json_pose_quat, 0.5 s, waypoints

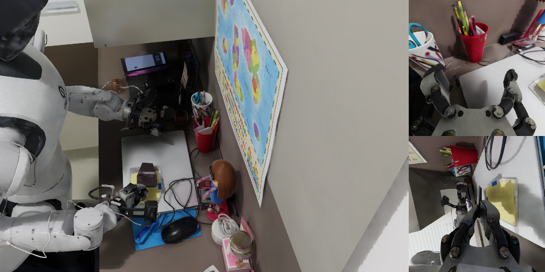R 310 -122 96, 64 70 -32, -18 -27 -95, 3. L 430 143 100, 89 -41 -17, -42 -91 0, 108. Camera 368 -870 1118, 13 67 -73, 98 -18 1
{"right": {"position": [0.310, -0.122, 0.096], "rotation": [0.539, -0.764, 0.276, -0.224], "gripper": 0.003}, "left": {"position": [0.430, 0.143, 0.100], "rotation": [0.137, 0.747, -0.166, 0.629], "gripper": 0.108}}

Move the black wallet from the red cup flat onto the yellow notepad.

{"right": {"position": [0.305, -0.133, 0.074], "rotation": [0.546, -0.757, 0.292, -0.210], "gripper": 0.000}}
